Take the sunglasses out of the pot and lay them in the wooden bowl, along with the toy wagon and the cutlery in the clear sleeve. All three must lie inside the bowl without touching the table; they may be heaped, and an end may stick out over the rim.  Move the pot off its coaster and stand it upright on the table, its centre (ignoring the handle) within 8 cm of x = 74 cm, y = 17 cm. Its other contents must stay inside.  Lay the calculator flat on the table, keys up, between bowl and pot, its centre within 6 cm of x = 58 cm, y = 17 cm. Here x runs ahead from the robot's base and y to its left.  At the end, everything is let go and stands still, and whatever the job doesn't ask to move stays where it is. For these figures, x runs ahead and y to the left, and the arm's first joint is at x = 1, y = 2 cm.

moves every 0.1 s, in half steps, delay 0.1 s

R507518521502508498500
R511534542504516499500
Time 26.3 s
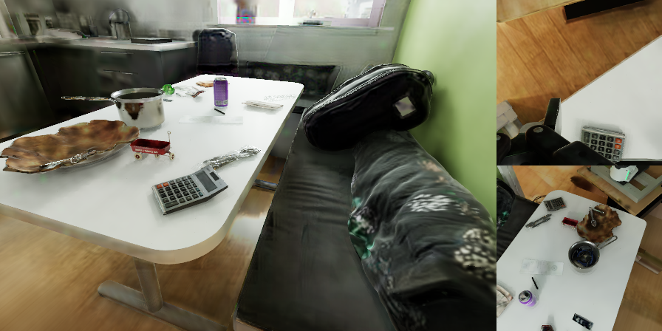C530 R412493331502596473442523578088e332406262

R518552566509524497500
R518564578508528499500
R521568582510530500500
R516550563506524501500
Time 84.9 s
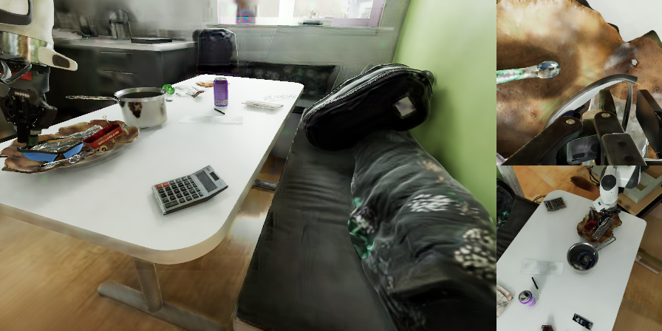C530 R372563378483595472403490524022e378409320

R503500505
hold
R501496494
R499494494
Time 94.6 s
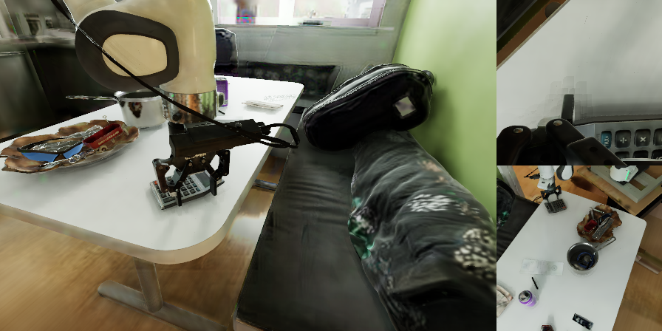C530 R475578348499600501414499448070e413424309

R470516560
R470516560
R470518562
R470518562
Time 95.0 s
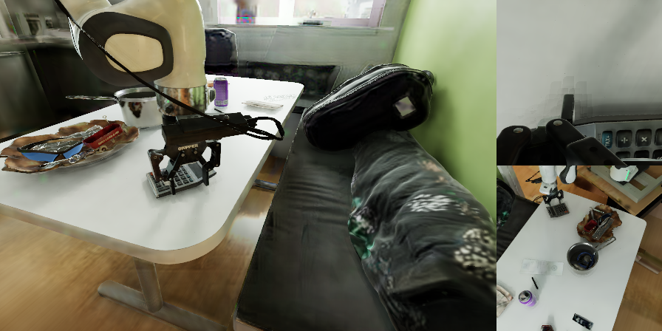C530 R470578357498600501414499449071e411424313

R471518562
R471518562
R471520562
R471522562496500499500
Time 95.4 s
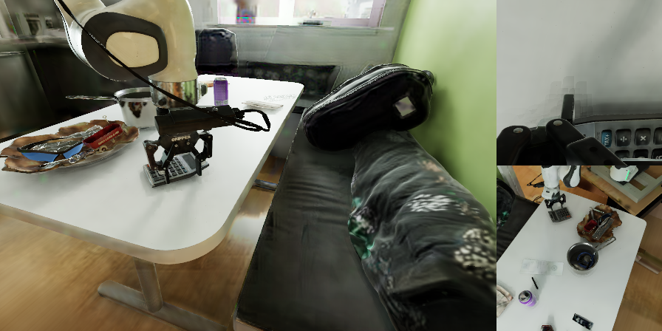C530 R464578367499600501414500449071e409424317

R470524562
R468526562
R468526562496500501500
R468526560494498501500
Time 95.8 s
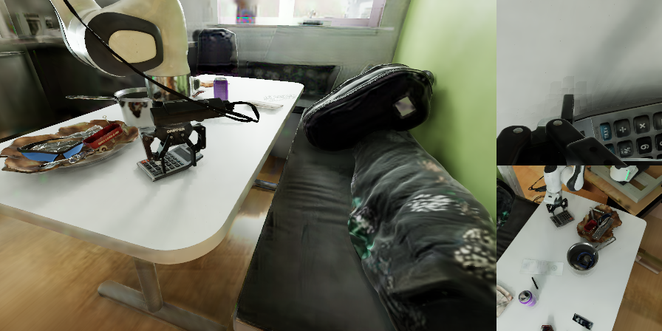C530 R459577376500600502415501448071e406425321

R468528560494498501500
R468528560494498501500
R466528559494498501500
R466528559494498501500
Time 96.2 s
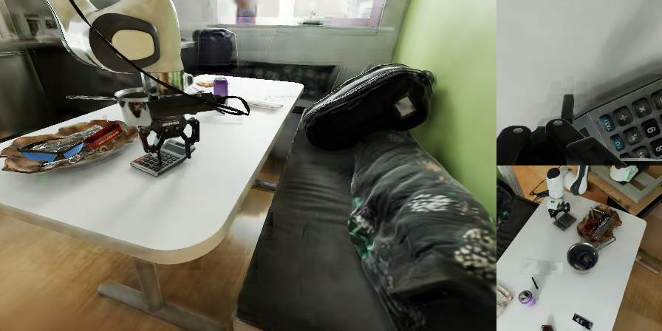C530 R454577386500600502416501446071e404426325

R466528559494496501500
R466528557494496501500
R469528556494496501500
R479528539494498501500
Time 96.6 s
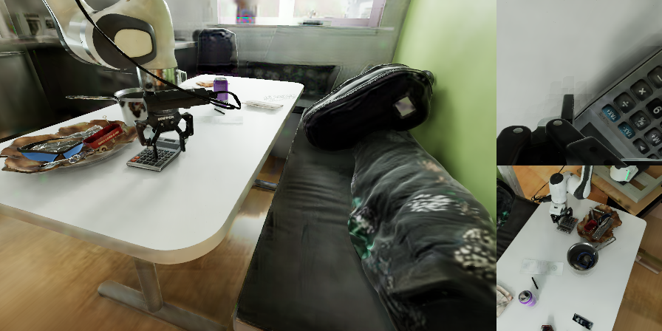C530 R448577395500600502417501444071e402428329

R482528534494498501500
R485528528494498501500
R486528526494500501500
R486528522494500501500
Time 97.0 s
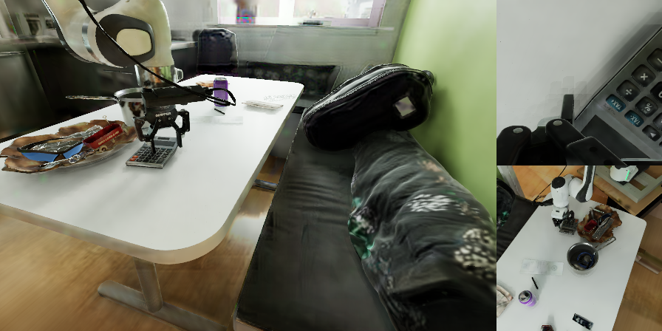C530 R445577401500600502419501442071e401429331

R489528520494500501500
R489526516494500501500
R491526517494500501500
R489526514494500499500
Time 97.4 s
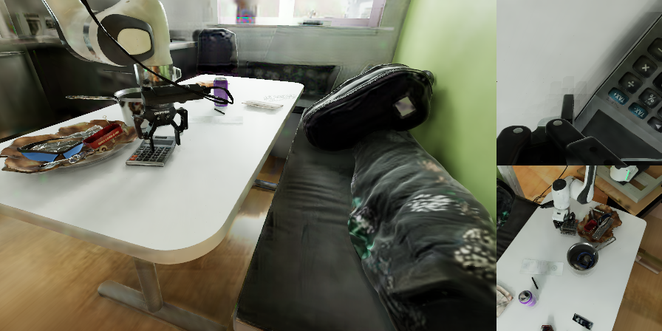C530 R443577404499600502419501441071e401429332

R492526513494500499500
R494526509494500499500
R497528504494502501500
R500528500494502501500
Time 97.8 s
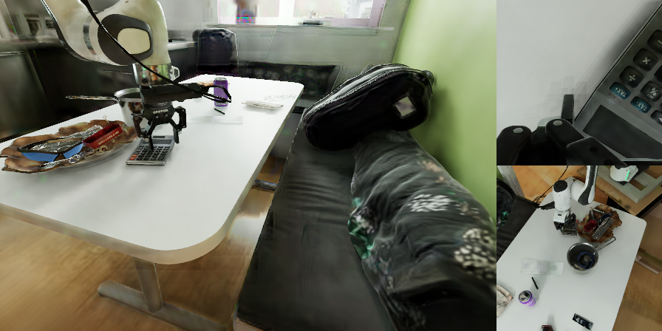C530 R442577406500600502420501440071e400430333

R502528498494502501500
R502528498494502501500
R502528498494502501500
R502526498
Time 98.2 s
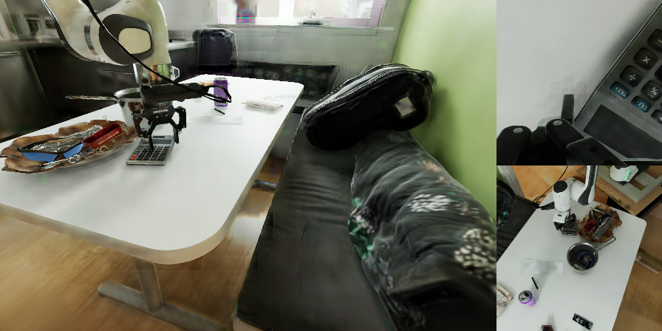C530 R442577406499600502420501440071e400430333

R502526498
R502526498
R502526498
R502526498
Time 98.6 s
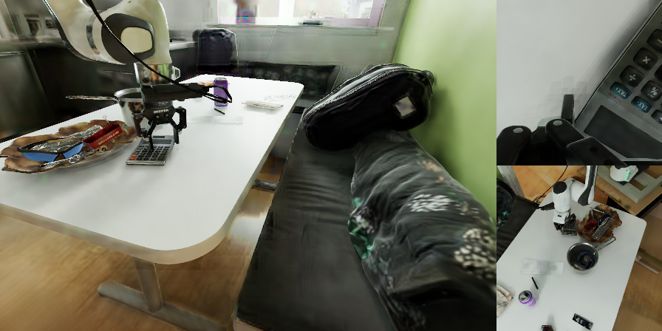C530 R442577406499600500420499440071e400431333

R502526498
R502526498
R499524506
R497524516
R496524522
R494522525
R492522525
R492522523
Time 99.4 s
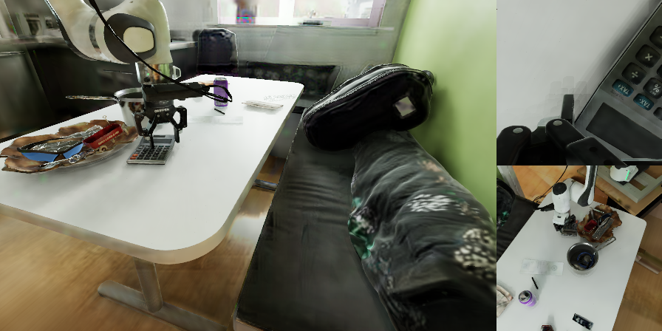C530 R442577408499600500420499440071e401431334

R492522523
R492522523
R493522517
R494522511
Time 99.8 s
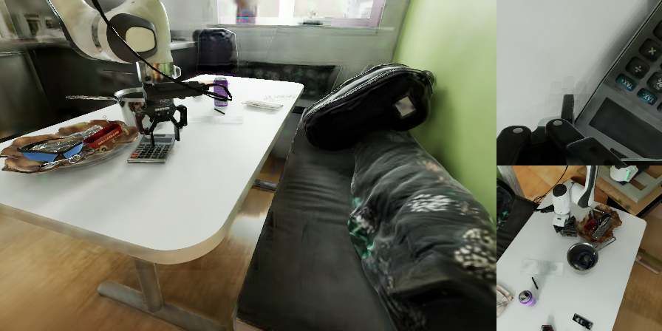C530 R441577411499600500420499440071e400432335

R495522507
R495522503
R495522503
R495522503
R495522503
R495522503
R495522503
R495522503
R495522503
R495522503
R495522503
R491522517
R487522528
R483522540
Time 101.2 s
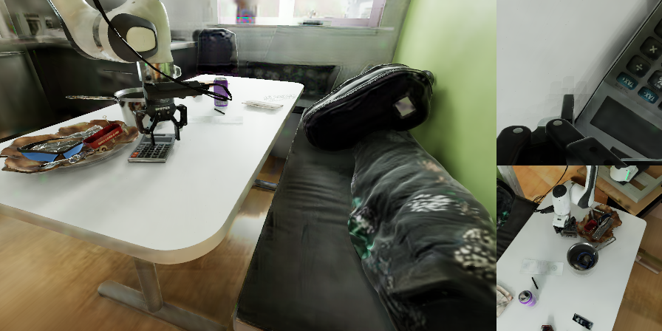C530 R441577412499600500420499440071e400433336

R482522546
R486522534
R489522531
R490522527
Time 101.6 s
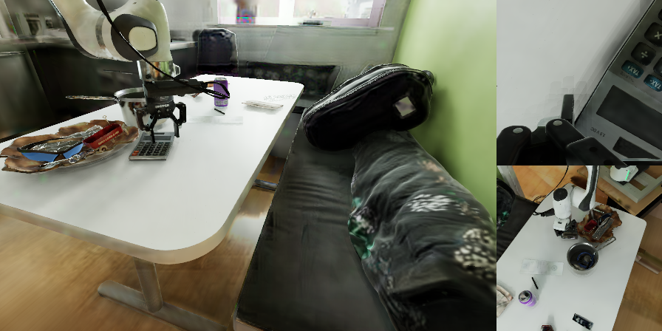C530 R439577417499600500420499440071e400435338

R490522527
R492522521
R492522521
R491522519
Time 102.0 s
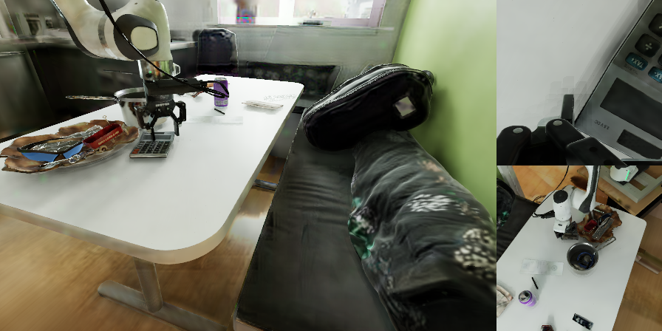C530 R438577420499600500420499440071e399436339

R490522521
R490522521
R491520517
R494518509
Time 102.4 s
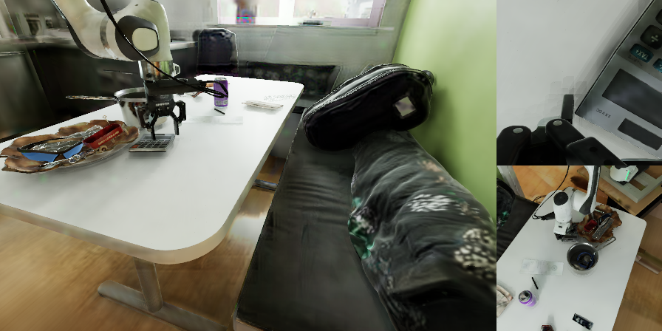C530 R437578423499600500420500440071e399437340

R497516504
R498516500
R498516500
R498514500
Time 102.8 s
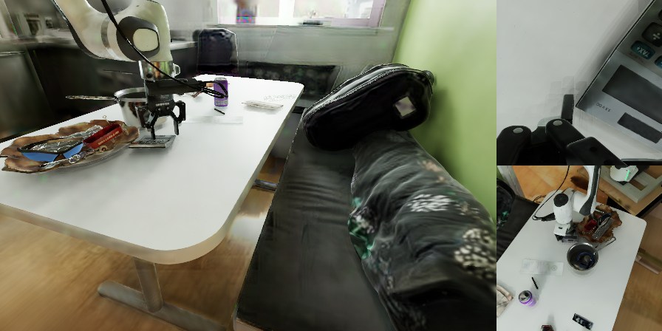C530 R437578424499600500420499440071e399438341

R498514500
R498514500
R498514500
R498514500
R498514500
R498514500
R498514500
R498514500
R498508500
R498500500
R498492500
R498486500
R498478500
R500472500
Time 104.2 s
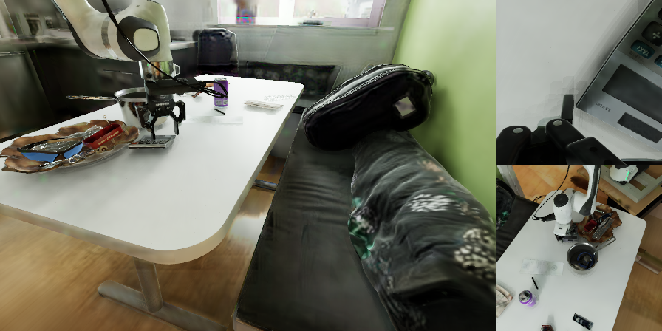C530 R437578424499600500420499441071e399438341

R500464498
R501456496
R501430494500498498500
R499406492500494498500
